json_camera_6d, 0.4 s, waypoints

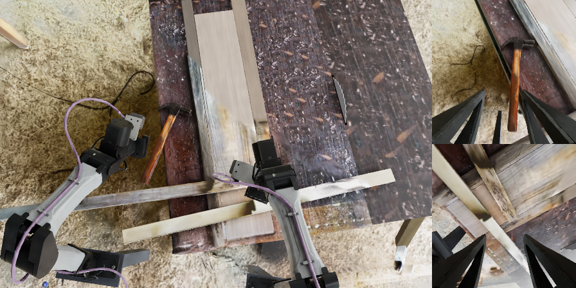R 126 116 967, -7 15 99, 35 -92 17, 58. L -253 -23 1048, 18 -31 93, 96 26 -10, 57. Camera 1137, -1 -28 -96
{"right": {"position": [0.126, 0.116, 0.967], "rotation": [-0.934, -0.358, -0.011, 0.351, -0.922, 0.165], "gripper": 0.058}, "left": {"position": [-0.253, -0.023, 1.048], "rotation": [0.214, -0.914, -0.344, 0.961, 0.261, -0.096], "gripper": 0.057}}

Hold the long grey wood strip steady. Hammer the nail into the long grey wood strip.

{"right": {"position": [0.085, 0.111, 1.008], "rotation": [-0.999, 0.046, -0.017, -0.049, -0.965, 0.259], "gripper": 0.058}, "left": {"position": [-0.201, -0.054, 1.097], "rotation": [0.214, -0.871, -0.442, 0.954, 0.284, -0.098], "gripper": 0.056}}
